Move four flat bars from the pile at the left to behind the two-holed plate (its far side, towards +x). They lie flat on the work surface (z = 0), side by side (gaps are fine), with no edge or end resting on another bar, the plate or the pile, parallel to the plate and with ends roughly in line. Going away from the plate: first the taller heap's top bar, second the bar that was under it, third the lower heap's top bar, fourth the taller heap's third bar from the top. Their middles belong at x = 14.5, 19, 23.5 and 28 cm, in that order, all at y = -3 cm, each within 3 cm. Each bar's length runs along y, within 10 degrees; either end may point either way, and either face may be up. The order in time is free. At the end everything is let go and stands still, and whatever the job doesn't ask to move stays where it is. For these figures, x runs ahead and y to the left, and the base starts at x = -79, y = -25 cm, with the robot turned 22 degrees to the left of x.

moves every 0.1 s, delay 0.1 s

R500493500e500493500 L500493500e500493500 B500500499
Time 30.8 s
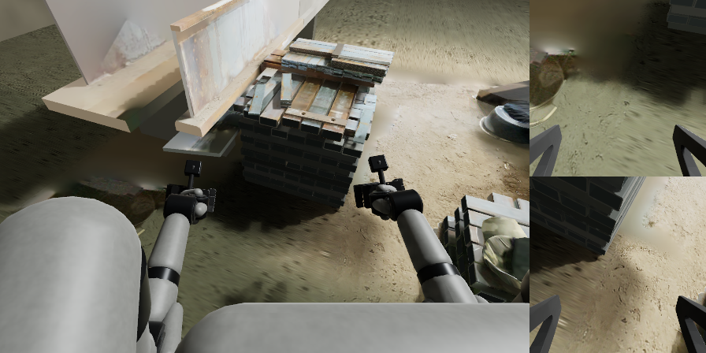C546 R584653388511566575598479504089e576600270 L444656382485568572598519503089e458600267

R499484502e499486501 L498487499e500486500
R499478502e499480501 L498482499e500480500
R499476502e499478501 L499480499e500479500
R499476502e499478501 L499479499e500478500
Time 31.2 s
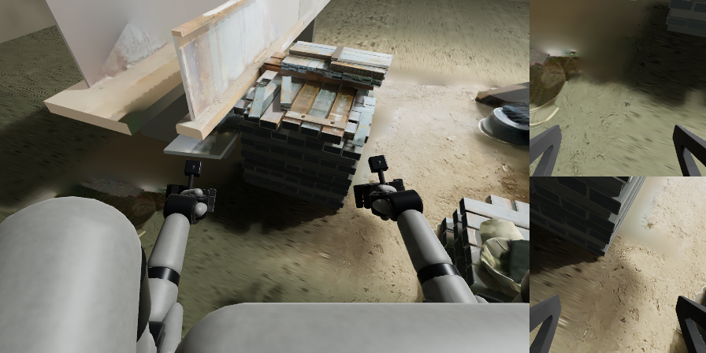C546 R588656385512566574598479503089e578604267 L447659382486568572598519502089e460604266

R499476502e499478501 L498479499e500478500
R499476502e499478501 L498480499e500479500
R499476502e499478501 L499480499e500479500
R499476502e499478501 L499480499e500479500
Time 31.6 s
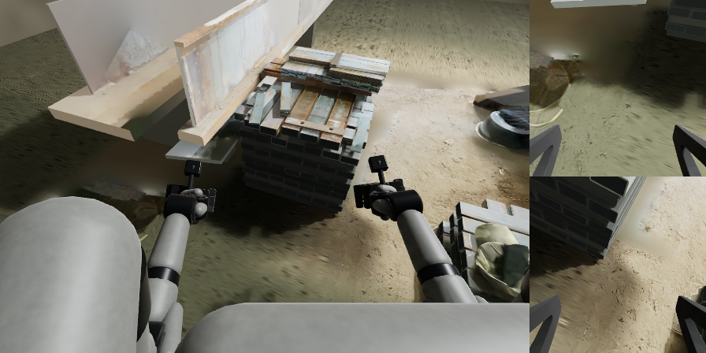C546 R585654386512566574598479503089e576602269 L445657382485568572598519502089e458602267

R499476502e499478501 L499480499e500479500
R499476502e499478501 L499479499e500479500
R499477502e500478501 L499479499e500479500
R500477501e500478501 L500479500e500478500
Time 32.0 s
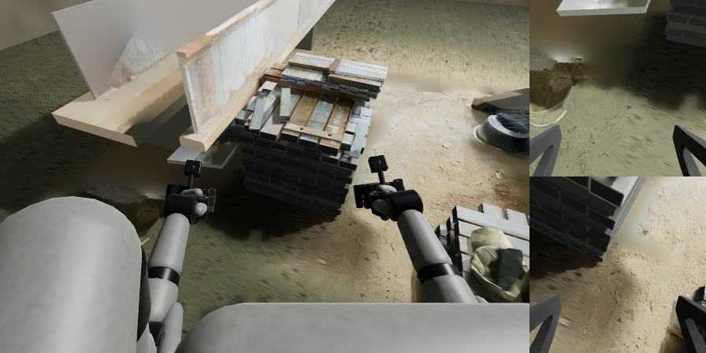C546 R581653386513566574598479501089e569600269 L440656385487568572598519500089e451601269

R500477501e500478500 L499479500e499478500
R499477501e500478500 L499478500e499478500
R500478501e500479500 L499478500e500479500
R500478500e500478500 L499478500e500478500
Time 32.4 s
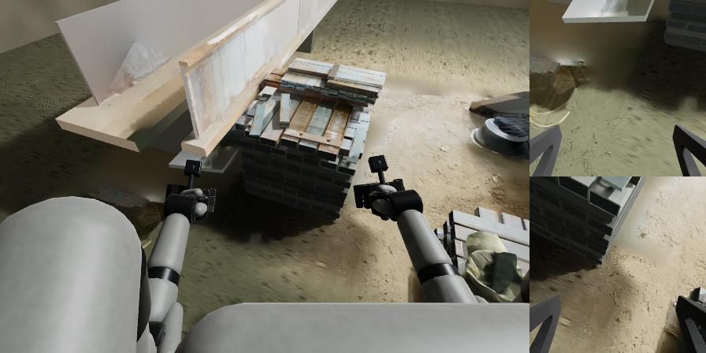C545 R582650386513566574598479502089e572597269 L442653384486568572598519501089e454598269

R500477501e500478500 L500479499e500478500
R500477501e500478500 L500479499e500478500
R499478501e500479500 L500479500e500478500
R499478501e500479500 L499479500e500478500
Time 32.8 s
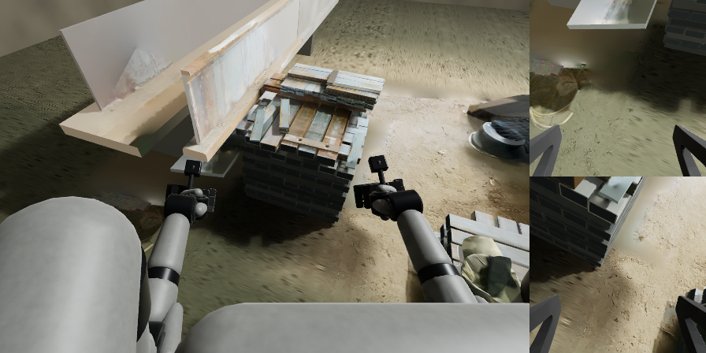C545 R583653389512566574598479502089e573601271 L442656386486568572598519501089e455602270

R500477501e500478500 L499478500e500478500
R500477501e500478500 L499479500e500478500
R500482501e500483500 L499483499e500483500
R500489501e500490500 L499490500e500490500
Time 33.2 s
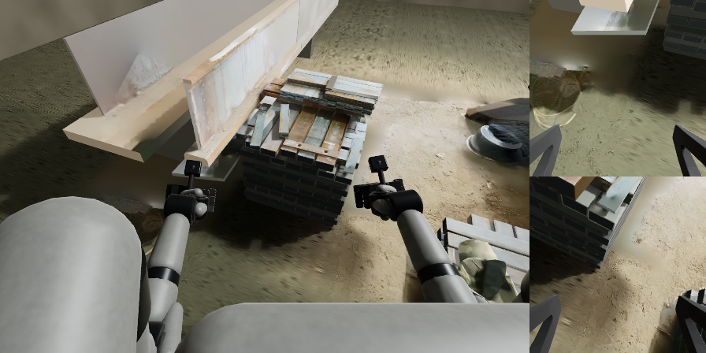C546 R584656386513566574598479502089e573604268 L444659384486568572598519500089e455604268

R500495500e499495500 L499496500e500495500
R499497500e499497500 Le500496500
R499498501e499497500 Le500497500
R499498501e499497501 Le500497500
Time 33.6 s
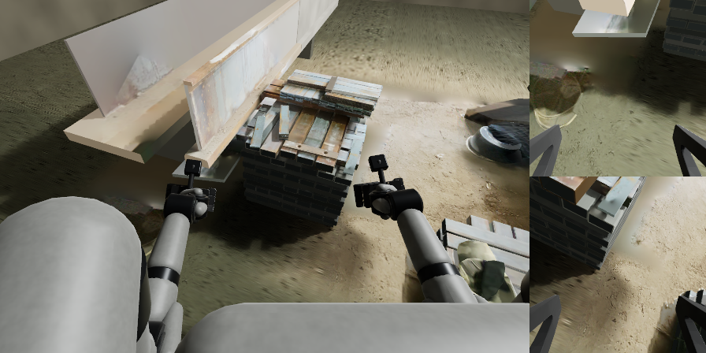C546 R586654384512566574598479502089e577602266 L446657381486567573598519501089e458603265

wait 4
B505499498
B510498496
B515497495
B518497495
B518496495
